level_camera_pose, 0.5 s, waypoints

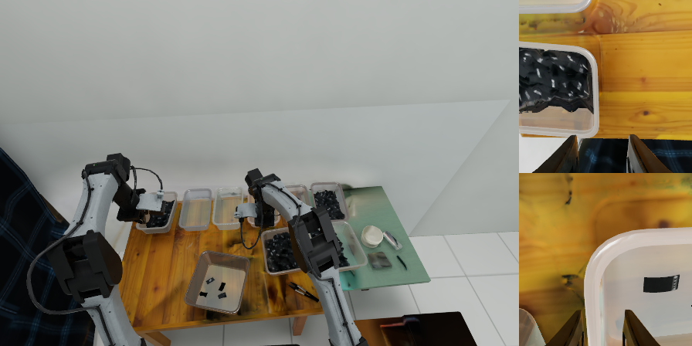R -13 848 529, -6 99 9, -2 -10 100, 27. L -403 727 485, 6 99 11, 5 10 -99, 32. Camera 887, -2 74 68, 100 3 0
R497712382494599509498490600027 L399682371506599511505510401032

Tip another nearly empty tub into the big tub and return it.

R497712382494599509498491600000 L399682371506599511505511401032
